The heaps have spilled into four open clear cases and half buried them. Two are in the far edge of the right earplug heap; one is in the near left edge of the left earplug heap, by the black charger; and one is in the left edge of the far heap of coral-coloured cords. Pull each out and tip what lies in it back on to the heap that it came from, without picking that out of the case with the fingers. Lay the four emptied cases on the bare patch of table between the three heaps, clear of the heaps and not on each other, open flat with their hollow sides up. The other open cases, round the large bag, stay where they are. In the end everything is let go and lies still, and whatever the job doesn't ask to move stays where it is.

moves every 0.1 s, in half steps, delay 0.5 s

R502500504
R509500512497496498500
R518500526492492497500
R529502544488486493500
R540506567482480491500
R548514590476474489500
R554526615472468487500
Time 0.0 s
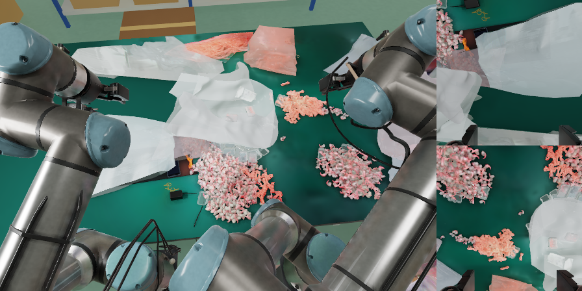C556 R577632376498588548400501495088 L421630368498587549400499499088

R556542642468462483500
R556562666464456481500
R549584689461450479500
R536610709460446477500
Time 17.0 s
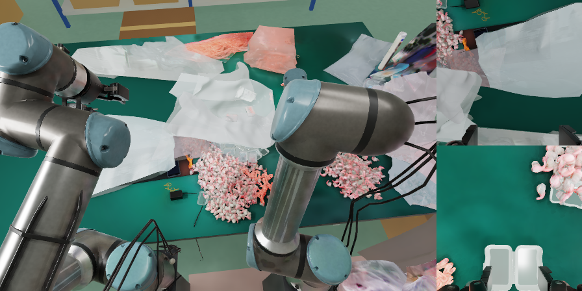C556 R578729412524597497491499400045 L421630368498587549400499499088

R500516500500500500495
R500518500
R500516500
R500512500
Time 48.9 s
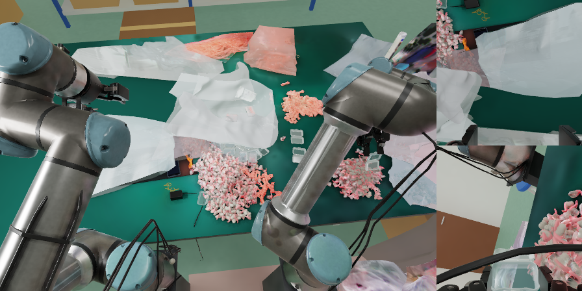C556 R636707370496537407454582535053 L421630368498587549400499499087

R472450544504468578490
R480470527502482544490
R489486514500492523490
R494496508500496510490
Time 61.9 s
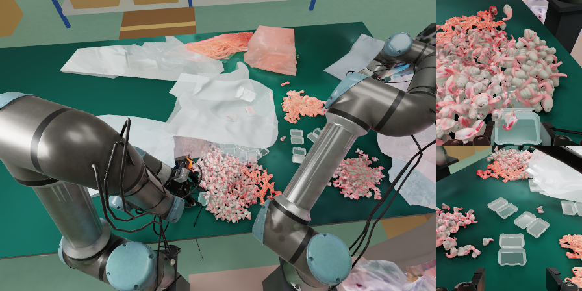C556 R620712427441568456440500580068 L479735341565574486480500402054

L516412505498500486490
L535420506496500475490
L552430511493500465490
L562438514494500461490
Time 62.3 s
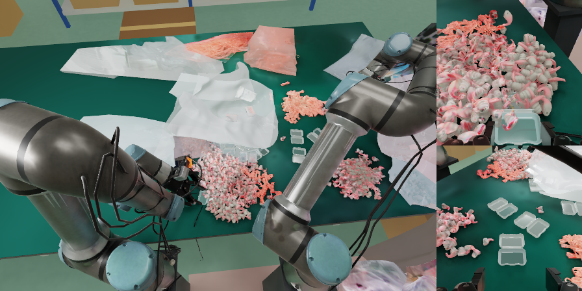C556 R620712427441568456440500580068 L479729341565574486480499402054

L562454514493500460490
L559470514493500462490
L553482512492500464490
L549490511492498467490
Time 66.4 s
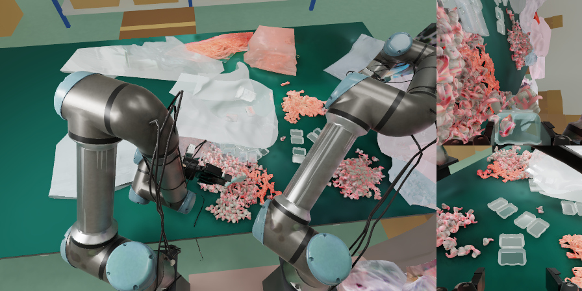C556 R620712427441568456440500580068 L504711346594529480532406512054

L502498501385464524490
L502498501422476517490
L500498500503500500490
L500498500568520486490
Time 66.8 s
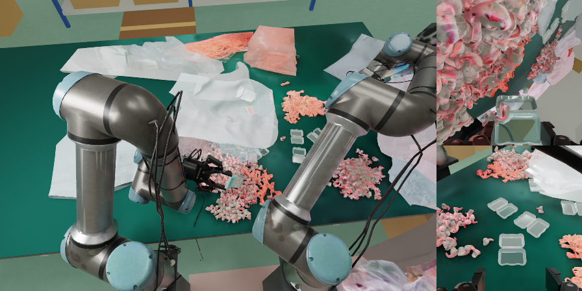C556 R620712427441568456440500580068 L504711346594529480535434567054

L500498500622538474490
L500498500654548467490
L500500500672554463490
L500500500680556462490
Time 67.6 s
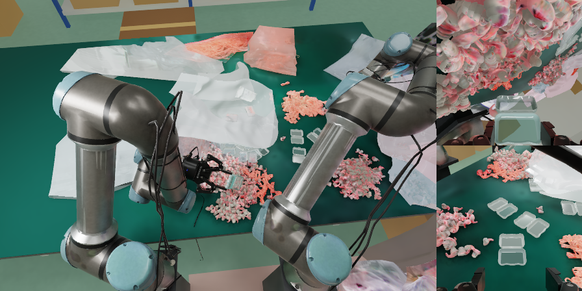C556 R620712427441568456440500580068 L504711347594529480535431563054

L500500500712566456490
L500500500719568454490
L500500500726570454490
L498500499733572452490
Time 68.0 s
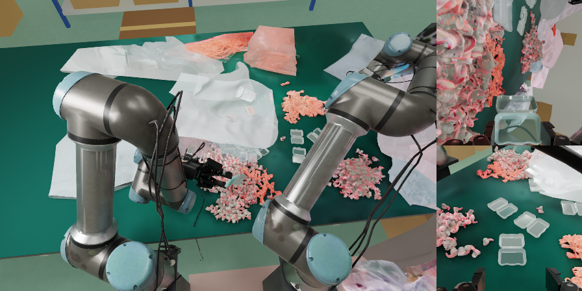C556 R620712427441568456440500580068 L504711347594529481528404490054

L536474495695568476490
L573450492659560501490
L608424488622548526490
L635404486585534546490
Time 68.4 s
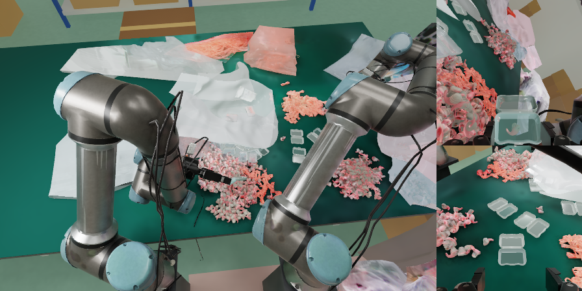C556 R620712427441568456440500580068 L504711347594529480510425435054

L645394483553520557490
L611414485531510545490
L612412484521504548490
L578436486512502534490
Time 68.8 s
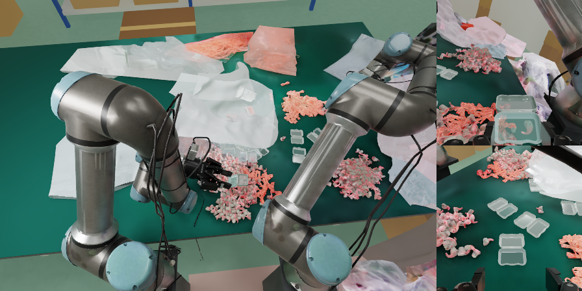C556 R620712427441568456440500580068 L511707346590540481485486402054

L554454491508500523490
L530472493505500514490
L515484496502500507490
L506492499
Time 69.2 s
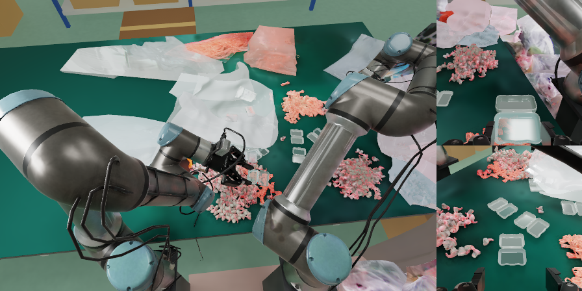C556 R620712427441568456440500580068 L525697345579559484481499402054

L503494500
hold
hold
hold
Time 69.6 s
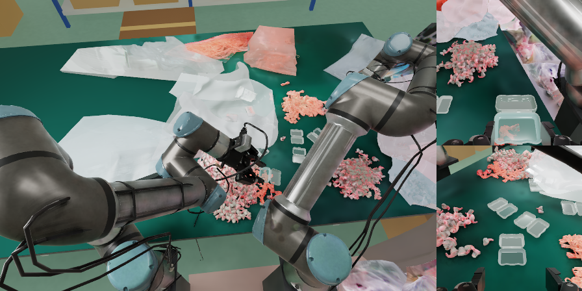C556 R620712427441568455440500580068 L532692344573567485480500402054

hold
hold
hold
L507506508
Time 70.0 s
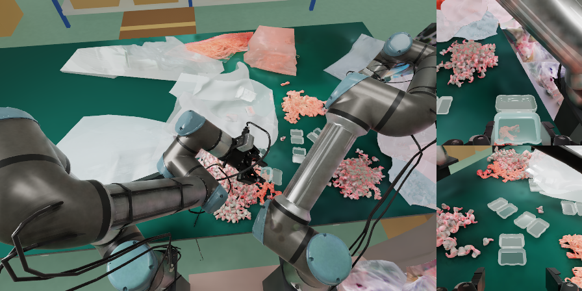C556 R620712427441568455440500580068 L532691344572568486480500402054

L532520527500500503490
L567542555501500506490
L608570583501500508490
L641604605502500511490
L663638616502500511490
L669666618503500512490
L630638590503500510490
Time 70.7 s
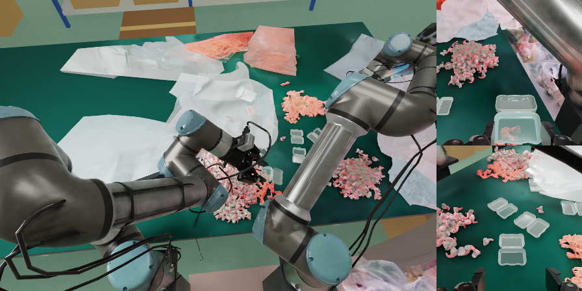C556 R620712427441568455440500580068 L534692345572568486481500402054

L619644578503500510490
L601636562501500508490
L579616549501500506490
L556584532
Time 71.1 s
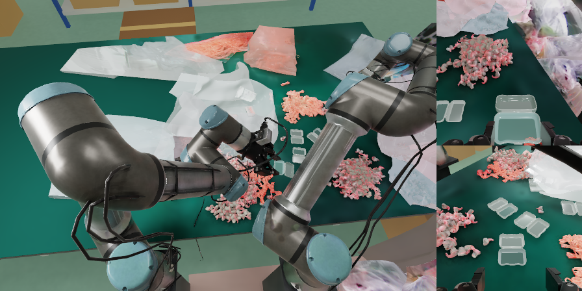C556 R620712427441568455440500580068 L551705358569571486481500402054

L534554518
L518530509
L509516504
L504508501
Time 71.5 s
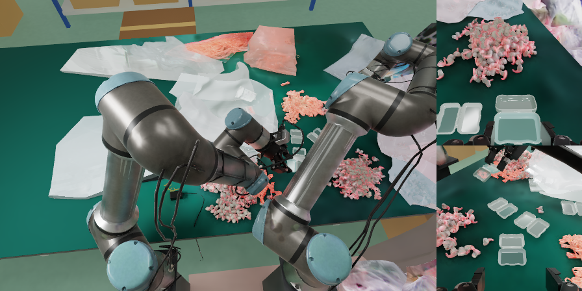C556 R620712427441568455440500580068 L566723368566574487481500402054

L503504500
hold
hold
hold
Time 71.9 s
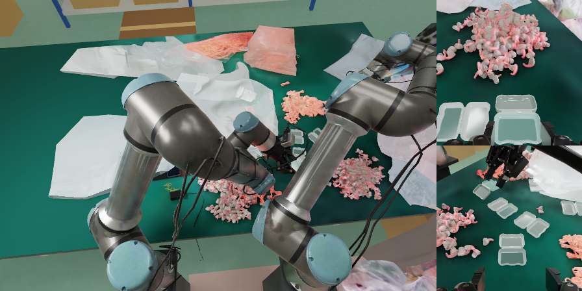C556 R620712427441568455440500580068 L569728370566574487481500402054

hold
hold
L497508500
L497516500
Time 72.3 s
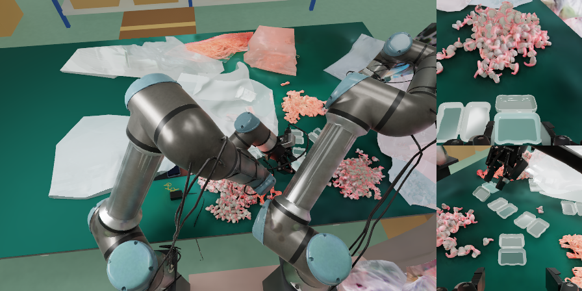C556 R620712427441568455440500580068 L569728370566574487481500402054

L497526500
L498534499
L500534500
L500530500
L500524500
L499518502
L499512502
L499508502
L500504500500500500514
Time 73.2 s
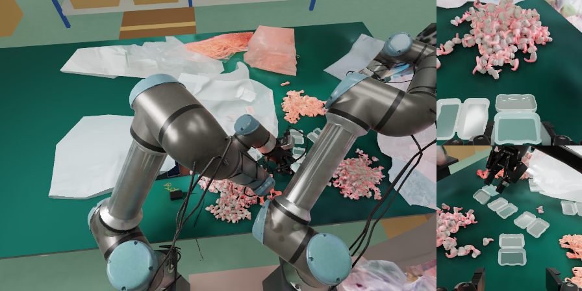C556 R620712427441568455440500580068 L569732370566574487481500402054

L500502500500500500514
L500502500500500500514
L500500500500500500514
L493494502500500500510
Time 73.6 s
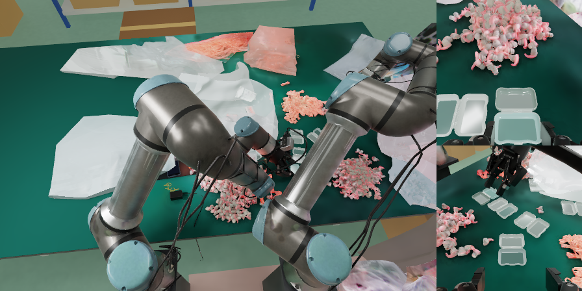C556 R620712427441568455440500580068 L569734370566574487481500402054

L488486503
L467462508
L447438511
L429412515
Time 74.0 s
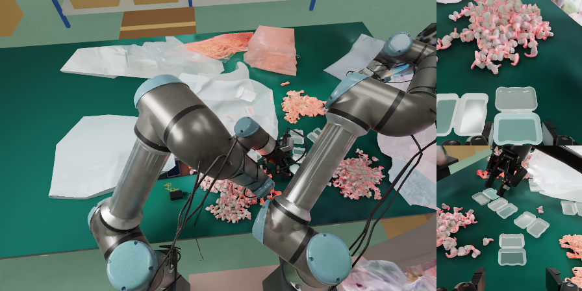C556 R620712427441568455440500580068 L569734370566574487481500402068

L418394516
L411382516
L408374516
L429402512
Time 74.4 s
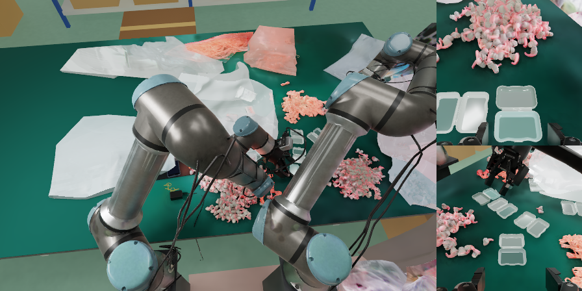C556 R620712427441568455440500580068 L567732370566574487481500402067

L450432507
L470460503
L484478501
L493490500
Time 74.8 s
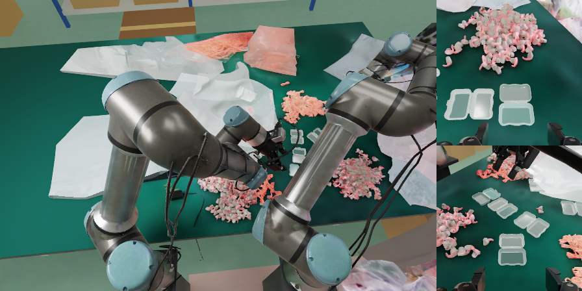C556 R620712427441568455440500580068 L557719373566574487481500402067

hold
L504504498
L506506499
L506508499
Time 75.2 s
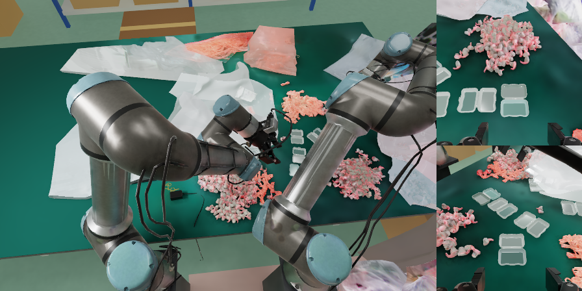C556 R620712427441568455440500580068 L551711374566574487481500402067

L506508499
L506508499
L503504500
hold
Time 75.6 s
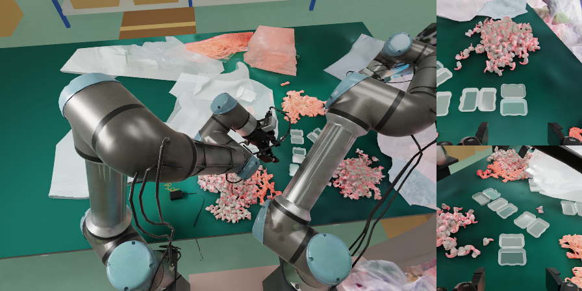C556 R620712427441568455440500580068 L550710374566574487481500402067

hold
hold
hold
hold
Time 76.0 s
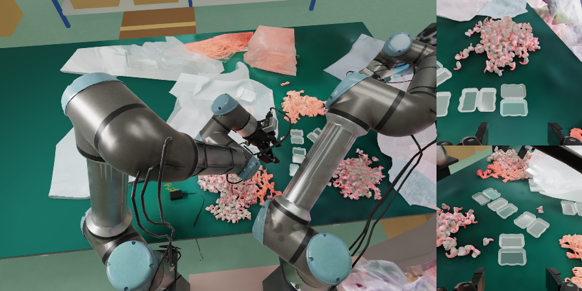C556 R620712427441568455440500580068 L551711373566574487481500402067

hold
hold
hold
hold
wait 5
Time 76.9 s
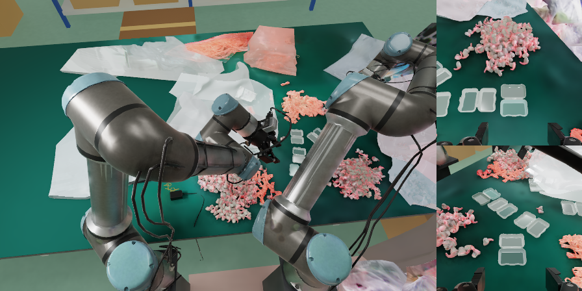C556 R620712427441568455440500580068 L551711373566574487481500402067

done
